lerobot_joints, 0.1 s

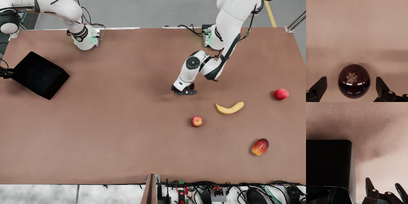R joints -36 49 -22 -81 3 89 -27, 290 -983 79, -54 35 -76, -50 -86 -4, 55. L joints -21 23 -15 -132 14 153 -49, 423 214 34, 0 0 -100, 5 -100 0, 90. Camera 854 23 1043, -33 -1 -94, 0 100 -1
{"right_j1.pos": -36.5, "right_j2.pos": 49.3, "right_j3.pos": -21.5, "right_j4.pos": -80.8, "right_j5.pos": 2.8, "right_j6.pos": 89.1, "right_j7.pos": -26.9, "right_grip.pos": 62, "left_j1.pos": -21.2, "left_j2.pos": 22.5, "left_j3.pos": -14.9, "left_j4.pos": -131.7, "left_j5.pos": 13.6, "left_j6.pos": 153.5, "left_j7.pos": -49.3, "left_grip.pos": 100}

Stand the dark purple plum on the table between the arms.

{"right_j1.pos": -36.3, "right_j2.pos": 48.4, "right_j3.pos": -21.4, "right_j4.pos": -81.8, "right_j5.pos": 2.6, "right_j6.pos": 89.3, "right_j7.pos": -26.6, "right_grip.pos": 62, "left_j1.pos": -21.2, "left_j2.pos": 24.2, "left_j3.pos": -14.8, "left_j4.pos": -130.4, "left_j5.pos": 13.7, "left_j6.pos": 153.9, "left_j7.pos": -49.4, "left_grip.pos": 100}
